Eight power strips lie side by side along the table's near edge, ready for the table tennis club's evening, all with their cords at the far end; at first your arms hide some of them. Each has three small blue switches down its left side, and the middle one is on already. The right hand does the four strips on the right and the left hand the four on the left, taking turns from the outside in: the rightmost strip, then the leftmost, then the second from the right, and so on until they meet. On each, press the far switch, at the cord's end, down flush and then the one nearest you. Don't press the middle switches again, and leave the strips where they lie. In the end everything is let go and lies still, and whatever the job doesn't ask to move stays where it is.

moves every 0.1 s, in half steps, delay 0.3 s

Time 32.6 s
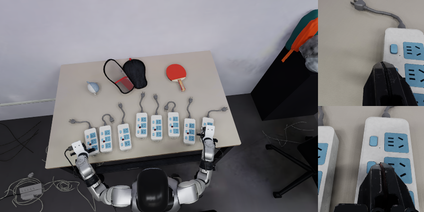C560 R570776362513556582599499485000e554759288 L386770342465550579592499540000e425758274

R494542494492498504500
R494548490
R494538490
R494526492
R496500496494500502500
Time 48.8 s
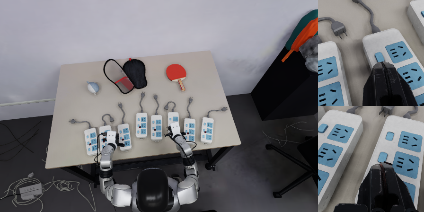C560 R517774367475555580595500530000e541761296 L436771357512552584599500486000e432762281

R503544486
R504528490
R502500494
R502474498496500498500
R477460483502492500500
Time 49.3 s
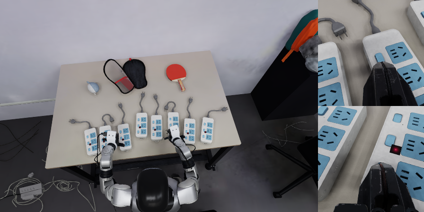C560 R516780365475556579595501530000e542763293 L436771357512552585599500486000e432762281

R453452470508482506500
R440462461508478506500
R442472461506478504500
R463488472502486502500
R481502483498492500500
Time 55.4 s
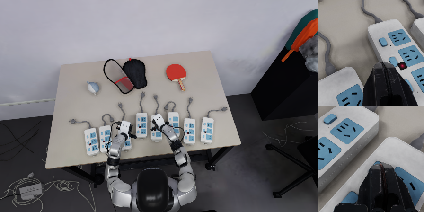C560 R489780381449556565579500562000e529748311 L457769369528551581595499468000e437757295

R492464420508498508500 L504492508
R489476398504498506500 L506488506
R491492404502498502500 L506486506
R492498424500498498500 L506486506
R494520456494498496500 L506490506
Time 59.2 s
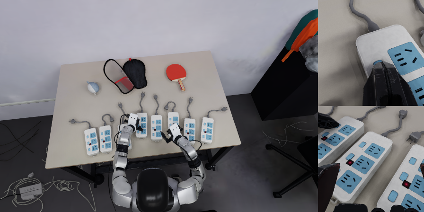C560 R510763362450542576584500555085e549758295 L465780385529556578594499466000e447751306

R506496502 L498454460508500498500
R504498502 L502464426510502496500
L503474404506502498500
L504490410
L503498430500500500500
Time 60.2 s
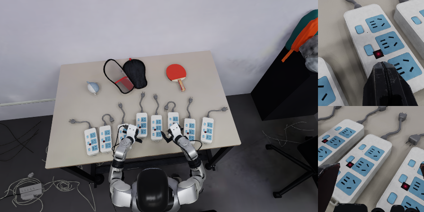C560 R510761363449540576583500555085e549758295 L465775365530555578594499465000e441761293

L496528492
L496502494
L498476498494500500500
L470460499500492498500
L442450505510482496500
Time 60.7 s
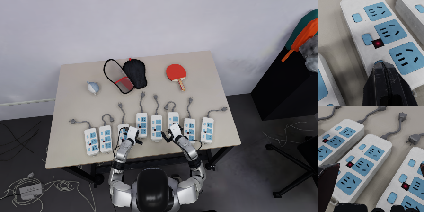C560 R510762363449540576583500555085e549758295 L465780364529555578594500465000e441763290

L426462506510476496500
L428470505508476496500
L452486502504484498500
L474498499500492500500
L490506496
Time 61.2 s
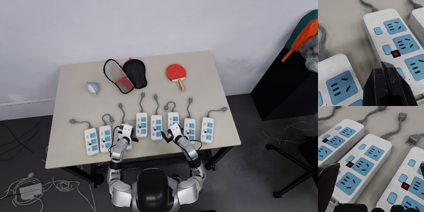C560 R510762363449540576583500555085e549758295 L457771365523552582596500473000e439761291

L494508496
L494508496
L494508496
L496506496
L498504498
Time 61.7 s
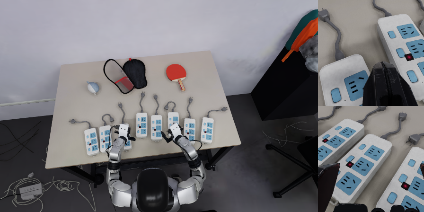C560 R510762363449540576583500555085e549758295 L453770366520551584597499478000e438761291

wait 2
L496492498504500500540
L492482496508500498540
L486462497514500497540
L484448495520500495540
L486454495518500495540
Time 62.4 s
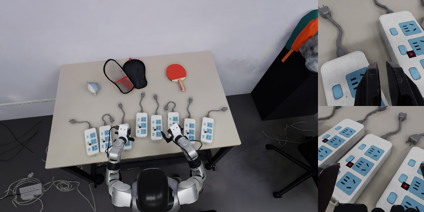C560 R510762363449540576583500555085e549758295 L452771365519551584598499478010e438761290

L490462496514502495528
L496476500508502498511
L500488500
L504494500
L504496500
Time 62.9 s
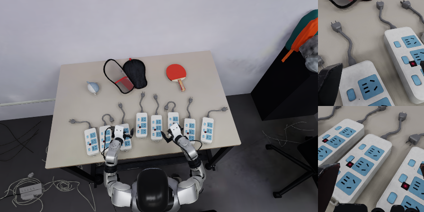C560 R510762363449540576583500555085e549758295 L449763364519542589598499479084e435761288

L502496500
hold
hold
hold
hold
hold
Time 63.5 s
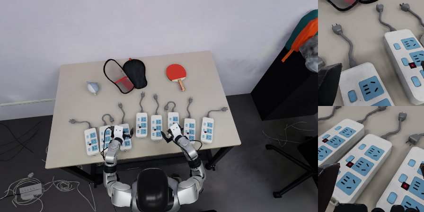C560 R510762363449540576583500555085e549758295 L449762364520541589598499479085e435761288

hold
hold
hold
hold
hold
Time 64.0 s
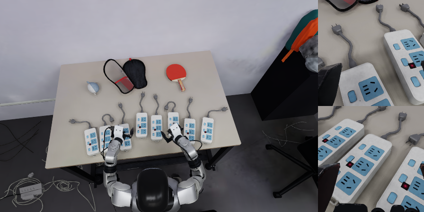C560 R510762363449540576583500555085e549758295 L449762364520541589598499478085e435761288

hold
hold
hold
hold
hold
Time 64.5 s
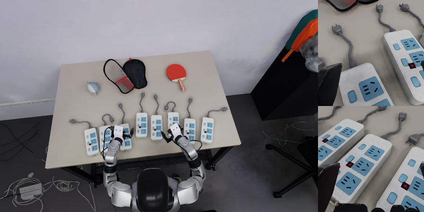C560 R510762363449540576583500555085e549758295 L449761364520541589598499478085e435761288

done
